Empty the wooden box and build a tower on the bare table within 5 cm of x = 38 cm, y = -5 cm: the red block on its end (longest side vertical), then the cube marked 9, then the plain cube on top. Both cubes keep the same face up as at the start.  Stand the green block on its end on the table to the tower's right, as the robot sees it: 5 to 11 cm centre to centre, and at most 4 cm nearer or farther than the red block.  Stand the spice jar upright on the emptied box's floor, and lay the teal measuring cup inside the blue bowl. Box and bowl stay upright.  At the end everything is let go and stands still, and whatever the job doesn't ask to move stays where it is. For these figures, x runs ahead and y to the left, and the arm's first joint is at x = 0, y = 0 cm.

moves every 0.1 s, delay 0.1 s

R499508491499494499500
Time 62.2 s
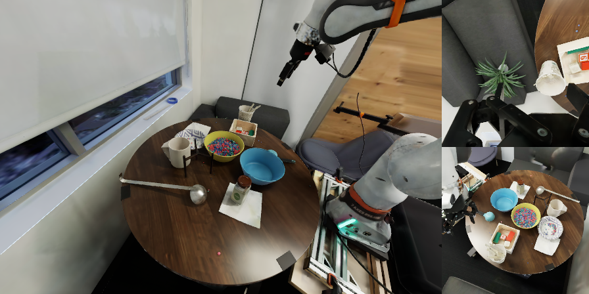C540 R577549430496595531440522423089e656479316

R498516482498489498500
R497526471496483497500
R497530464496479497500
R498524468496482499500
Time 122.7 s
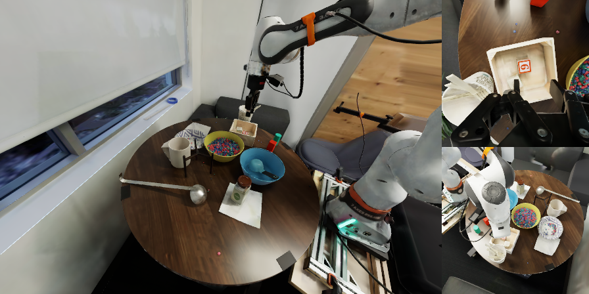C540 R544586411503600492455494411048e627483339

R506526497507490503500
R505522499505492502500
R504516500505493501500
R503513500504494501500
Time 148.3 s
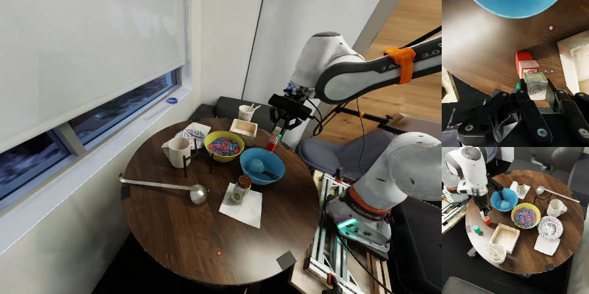C540 R574588387502599513421494561030e661481309

R500500498
R498500499
R498501499
R498501500
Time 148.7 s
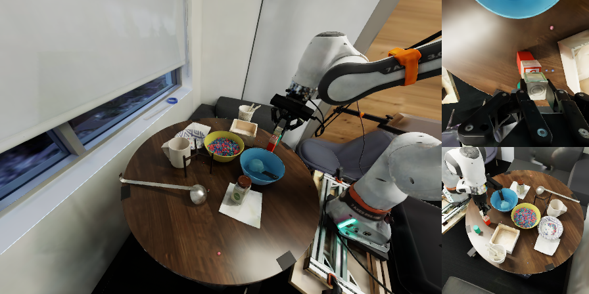C540 R574588386501599514422492562030e662482307

R498501500
hold
hold
hold
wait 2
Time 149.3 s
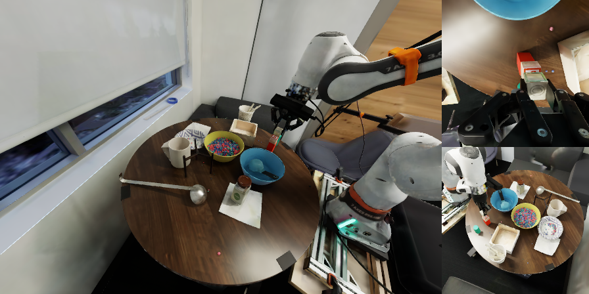C540 R574588386501599513422493562030e662482307

R498502502500498500490
R497502502500496500490
R497503502500495500490
R497504502500495500490
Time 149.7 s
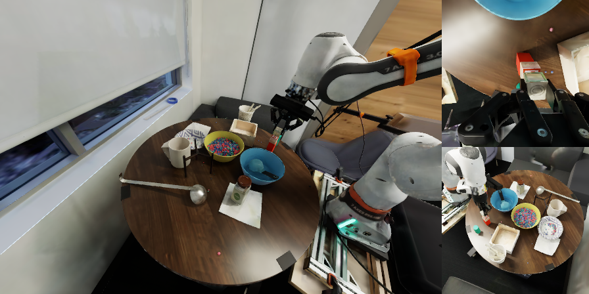C540 R574588386501599513420492560030e662482307

R498506502500496500490
R499507501
R500508501
R501509500
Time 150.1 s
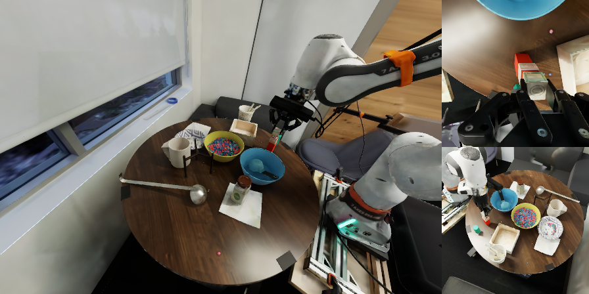C540 R573590387500599513418492557030e661481308

R501507500
R501505500
R501503500
R501502500
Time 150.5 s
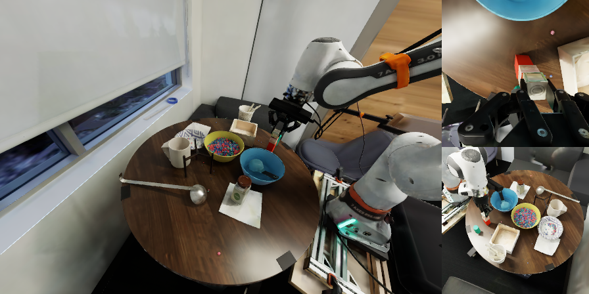C540 R573591387500599513418493557030e660481309

R502501500
hold
hold
hold
R501499501500500500517
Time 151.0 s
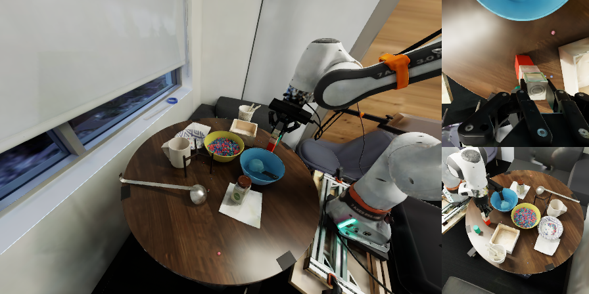C540 R573592387500599513418493557030e660481309

R500499500500499500517
R500499500500499500517
R500499500500499500510
hold
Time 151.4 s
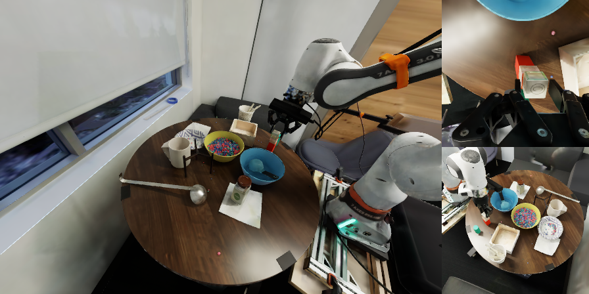C540 R573592387500599512418493556046e660481309

hold
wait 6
R500487500
R500475500
R493469488499501499500
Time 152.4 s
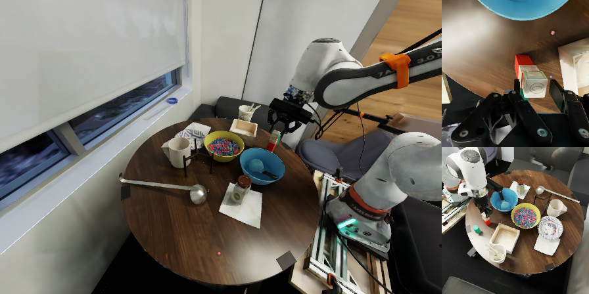C540 R573590387499599513417492556047e661481309

R487468475497502499500
R482472467496503499500
R477481459495504499500
R474489455494505499500
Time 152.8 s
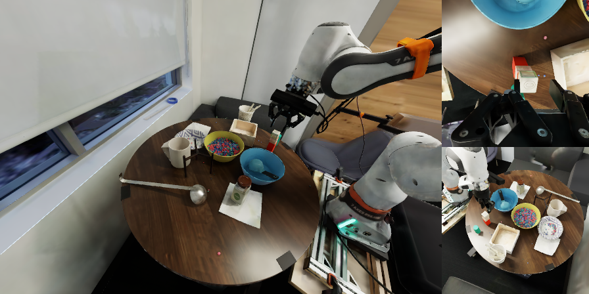C540 R569582383499599513417492555047e664482307

R472494452494505499500
R479497463494505499500
R478499463494505499511
R476500461493505499512
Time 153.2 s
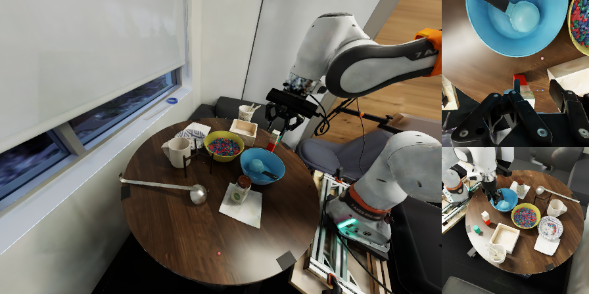C540 R563580372499599511418493557047e664482307

R472501456492505499510
R477502463493504499500
R476503462493504498508
R474504460493505498508
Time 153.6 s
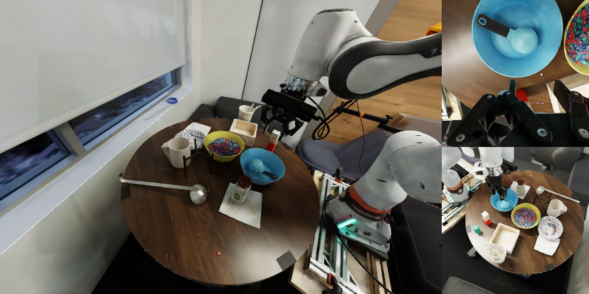C540 R557579362498600508419494558059e663482307

R470505455492505498506
R475505462493505498500
R475505461494504497509
R474506460494504497509
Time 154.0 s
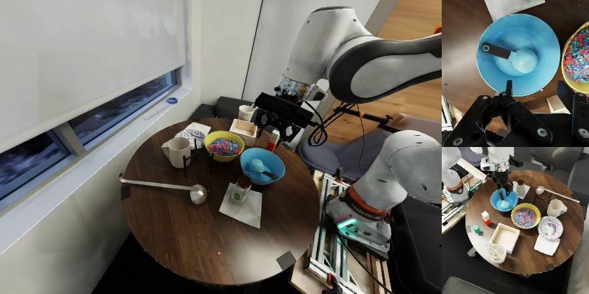C540 R550580352498600505420495560066e660481308

R470506454494504497509
R476506462494504498500
R475507460494504498500
R473508459495504498500
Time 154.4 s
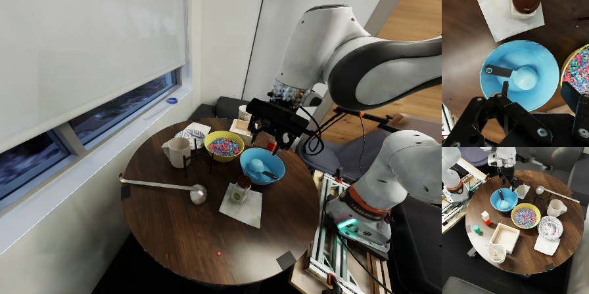C540 R544581343498600504420496560076e656480309

R470509454495503498500
R474508461495503498500
R474510463495503499500
R475511467495503499500
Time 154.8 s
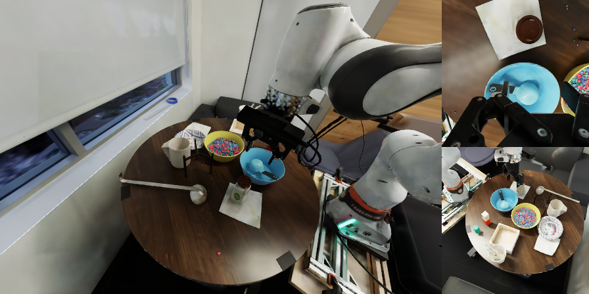C540 R538582333499600504420497560075e652480311

R476511468496503499500
R478511469496503499500
R480510473496503499500
R483510478496503499500
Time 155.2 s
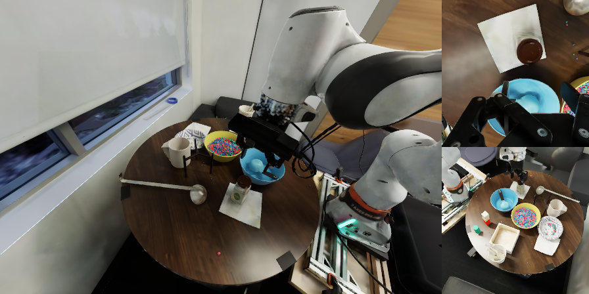C540 R534584327499600503420498560075e648479312

R485510482496503499500
R487510483497503499500
R488510484497503499500
R488510484497503499500
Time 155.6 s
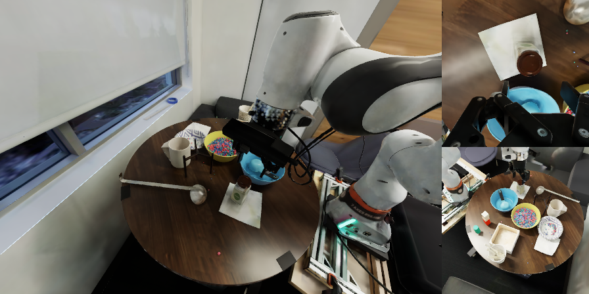C540 R532585324499600502421498561075e645479313

R488510484497503499500
R489509486498503499500
R491507488498502499500
R492506491
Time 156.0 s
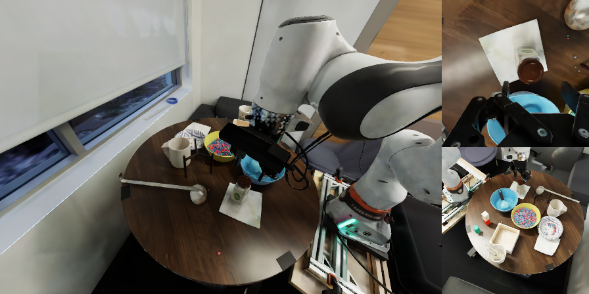C540 R530587321500600501421499561075e643479314

R493505492
R493504493
R494504493
R494504494
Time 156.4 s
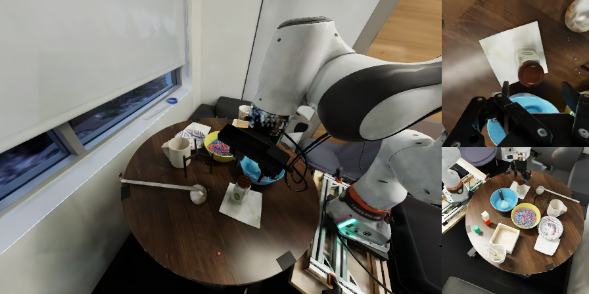C540 R529587320500600501421499562075e642479314

R496503496
R497502499
hold
hold
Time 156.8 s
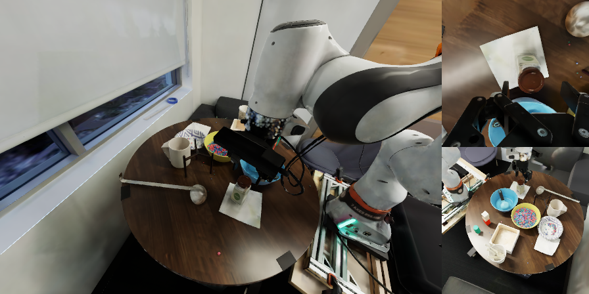C540 R528588319501600500422501562075e640479315

hold
hold
R502499500
R502499500
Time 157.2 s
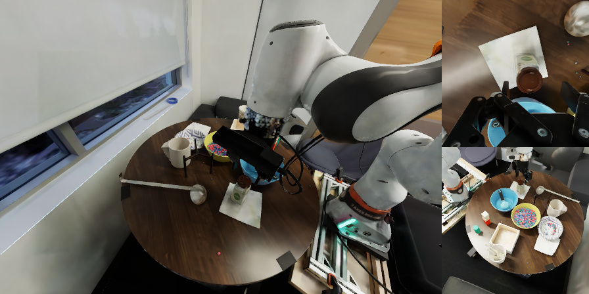C540 R528588319501600500422501563075e640479315

R502499500
R502499500
R502499500
R502499500
R502507500
R503515500
R504524500500498501500
R504531500
R503533499
R502531500
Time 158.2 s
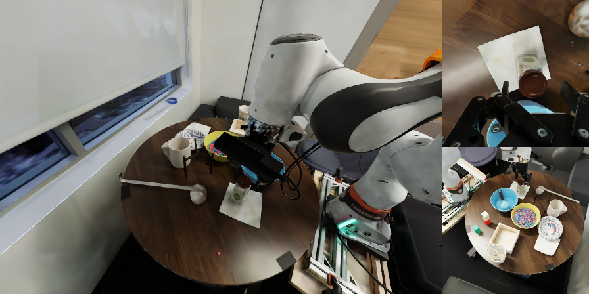C540 R529594319499600500422500562075e639479315

R501526500
R500522501
R499516502
R499511502
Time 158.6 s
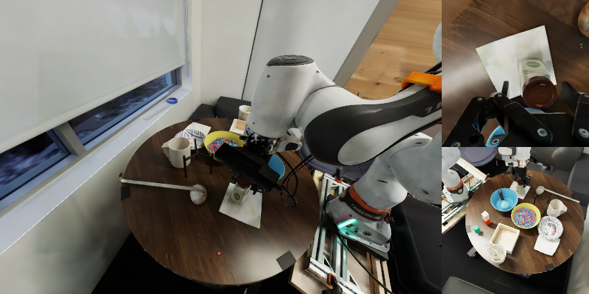C540 R529599319499600499421500562075e636479316

R499508502
R500506502
R500505502
R500505501
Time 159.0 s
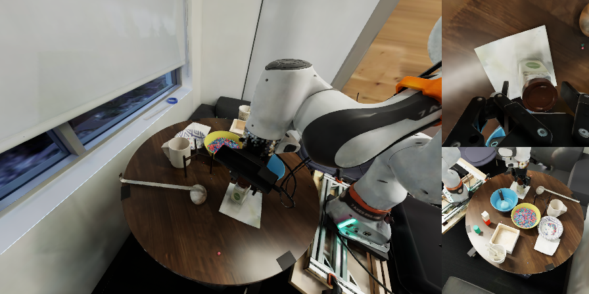C540 R529601319499600499421500561075e635480317

R500504501
R500502500
R500501500500500500460
R500500500500500500460
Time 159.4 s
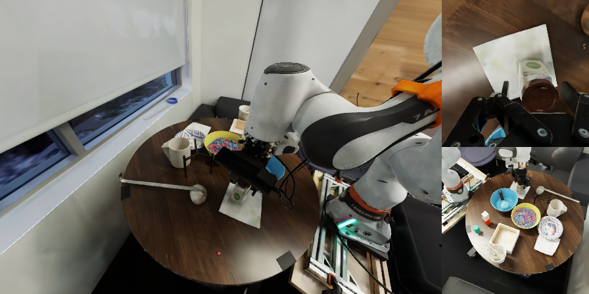C540 R529602319500600500421500561073e635480317

R500499500500500500460
R500499500500500500460
R500499500500500500460
R500499500500500500460
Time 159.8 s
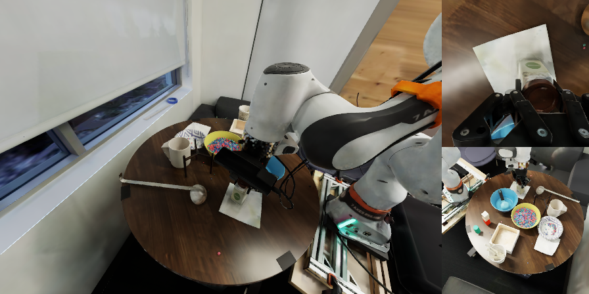C540 R529602319500600500421500561043e635480317

R500499500500500500460
R500499500500500500460
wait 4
R500486500
R500474500
R500452501
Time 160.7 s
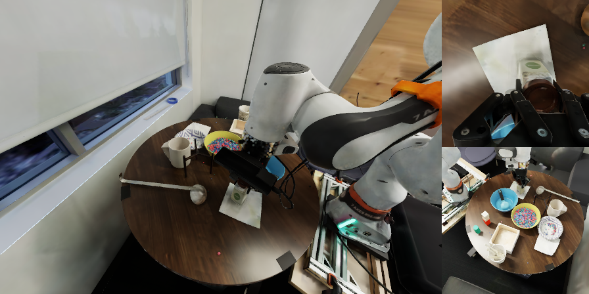C540 R529602319499600500421500561043e635480317

R502434502
R506428519
R510430533
R513449542497498499490
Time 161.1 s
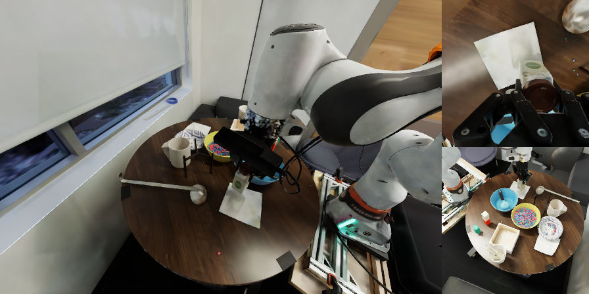C540 R528584324499600503421498562043e641479314

R513466545496498499490
R512480543496498499490
R509488529496498499490
R508491528496498499490
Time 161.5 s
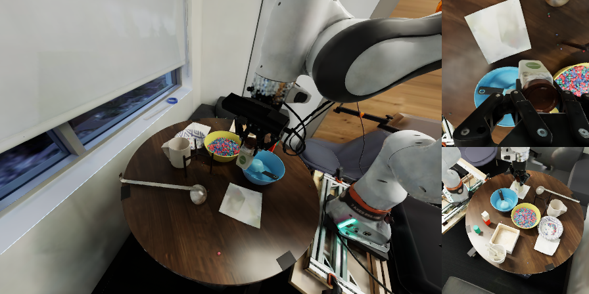C540 R531577339499600503422498562043e645479314

R508492531497498499490
R509492538497497499490
R508493532497497499490
R508494534498497499490
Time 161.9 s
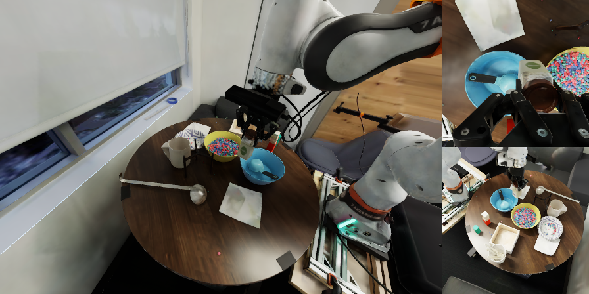C540 R533576350499600501422498562043e645479315

R507496536498497498490
R507497542498497498490
R505498534498497498490
R504500536498497498490
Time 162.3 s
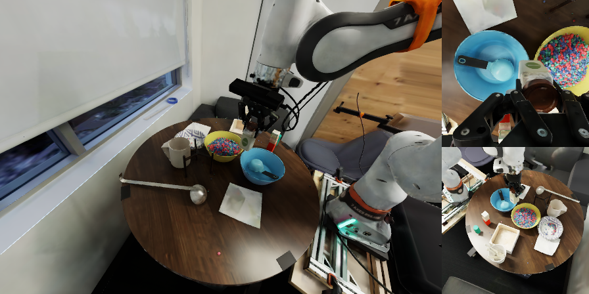C540 R535575359499600501422498562043e645479316

R504501538498497498490
R504502544498497499490
R502501536498497499490
R501502538498497499490
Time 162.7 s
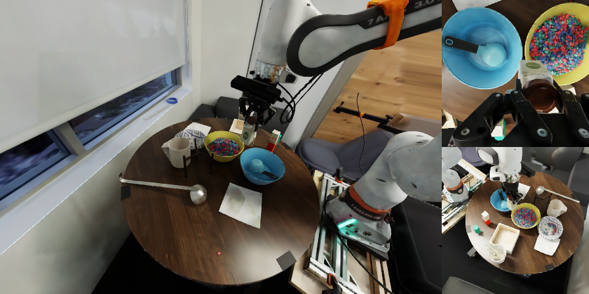C540 R537576371499600501422499562043e642479319

R501503540499497499490
R501504545
R500503537
R500504539
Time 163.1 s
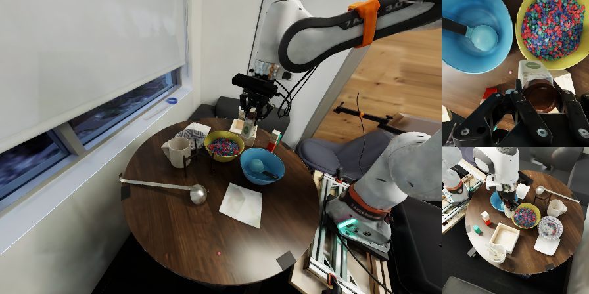C540 R540578384500600501422500562043e639479323

R499505541
R500506546
R499505538
R499506536
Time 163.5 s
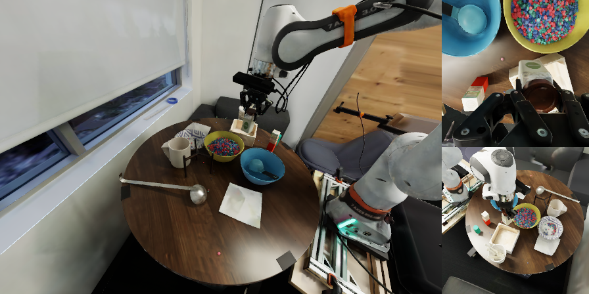C540 R541579395500600501422500562043e636479328

R498505532
R498504530
R498503528
R498503524
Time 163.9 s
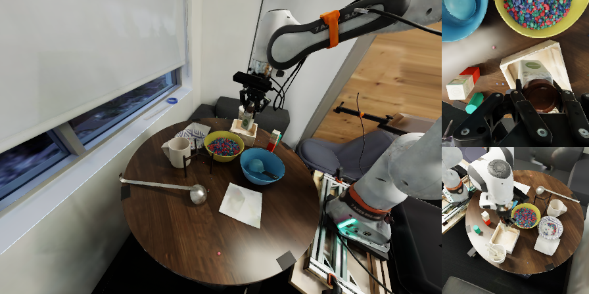C540 R542581403501600500422500562043e633480331

R498502520
R498502517
R498501515
R498501515
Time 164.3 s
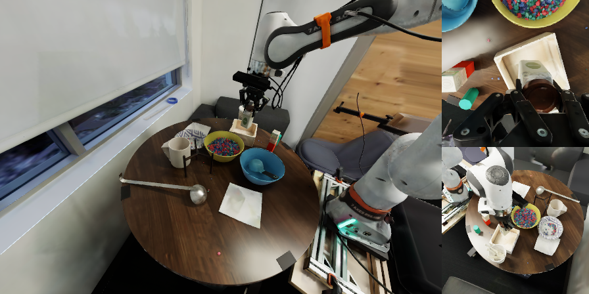C540 R542582407501600500422500562043e631481334

R498501515
R498501515
R498501513
R498501510
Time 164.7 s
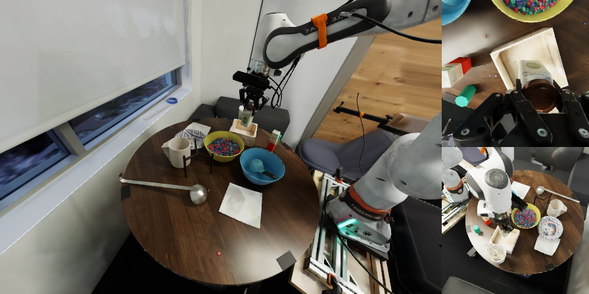C540 R542582410501600500422500562043e630481335

R498500507
R498500505
R498499505
R498499505
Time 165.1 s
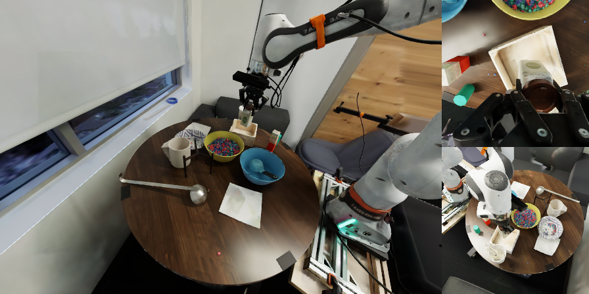C540 R542582411501600500421500562043e630481336

R498499505
R499500503
hold
hold
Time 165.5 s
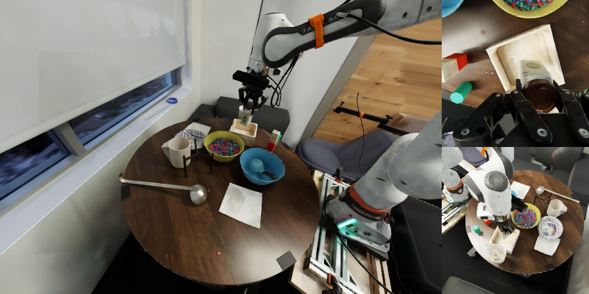C540 R542582412500600500420500560043e629482336

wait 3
R500511499
R500522499
R500535499
R501545498
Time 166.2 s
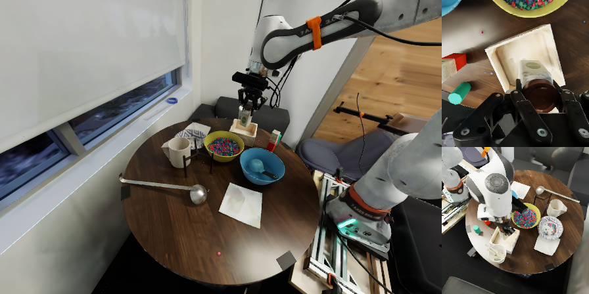C540 R542585412500600500420501560043e628482337

R501544498
R502539498
R502529498
R502520498
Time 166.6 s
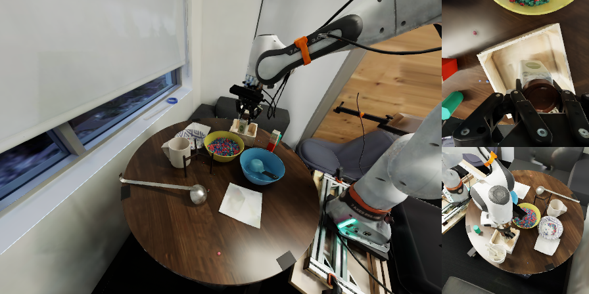C540 R541598412501600499420501560043e625484341

R503511498
R503505498
R503502498
R503502498
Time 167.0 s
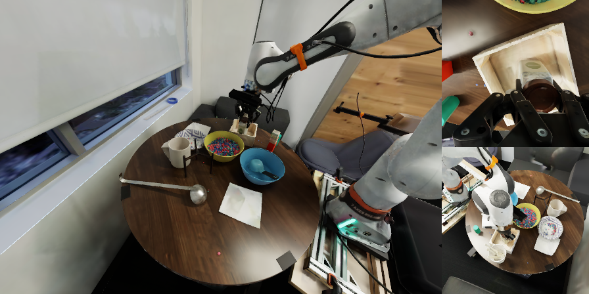C540 R541601412501600499420501560043e624484342

R504502497
R504501497
R504500497
R503499498
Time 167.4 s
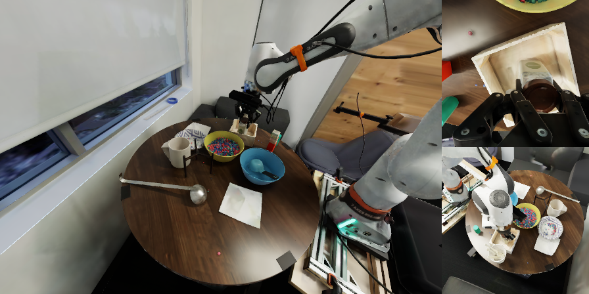C540 R541601412500600499420501560043e624484342

R503499498500501500533
R502499498500501500533
R502499498500501500533
R501499499500501500525
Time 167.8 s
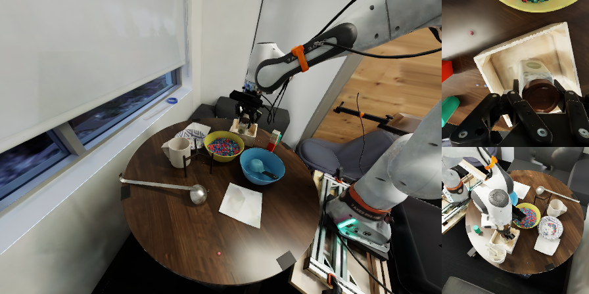C540 R542601412500600500420500560054e624484341

R500499499500501500516
R499500500500500500507
hold
hold
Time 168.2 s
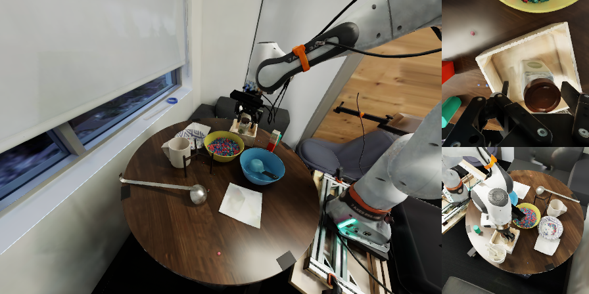C540 R542601412500600500420500561075e625484341

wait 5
R499489501
R499478501
R499462500
R501449499
R504440496
R506436493
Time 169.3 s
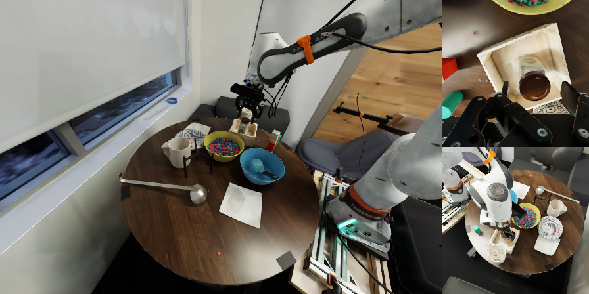C540 R541590412499600501420499561075e628482338

R513436485
R518439477
R520449474
R519459474
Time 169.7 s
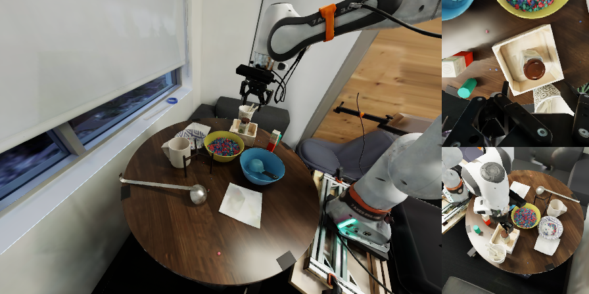C540 R545572409500600502420499561075e634480331

R514475480
R509489485
R505498489497500500500
R502502492497500500500
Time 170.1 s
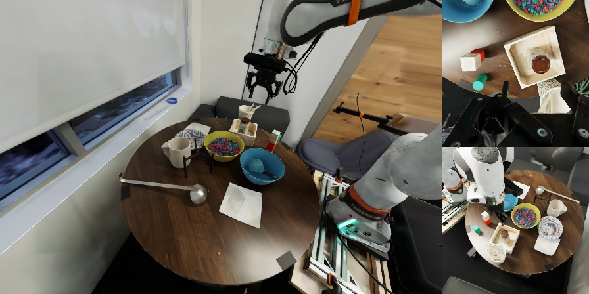C540 R548566406500600503420498560075e639479327

R501501493497500500500
R500500493497500500500
R499499494
R498498496
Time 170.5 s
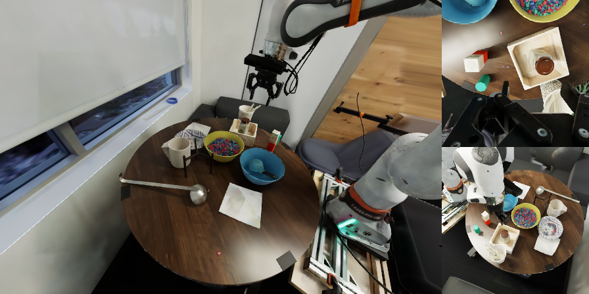C540 R549567405501600501420500561075e639479327

R499498498
R499497500
R499498501
R499498501
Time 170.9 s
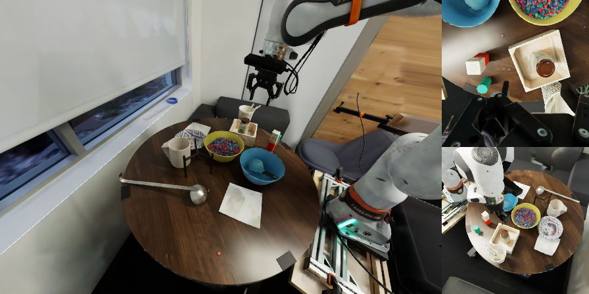C540 R549566404500600500421500561075e639479327

hold
hold
hold
hold
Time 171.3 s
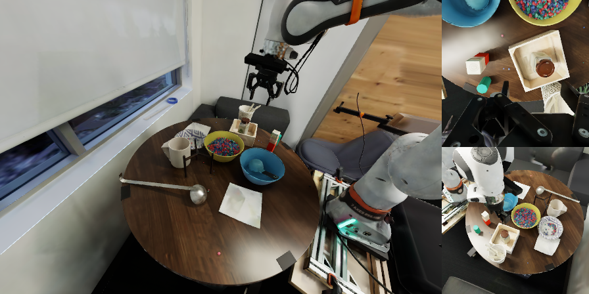C540 R549566404500600500420500560075e639479327

hold
hold
hold
hold
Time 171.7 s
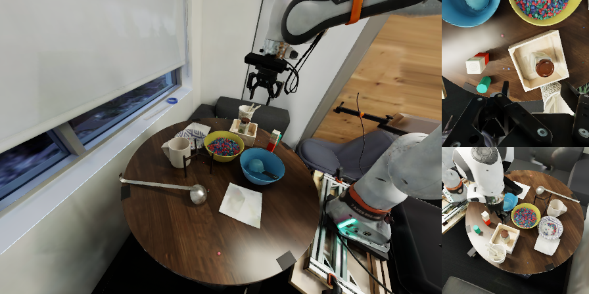C540 R549566404500600500420500560075e639479327

hold
hold
hold
hold
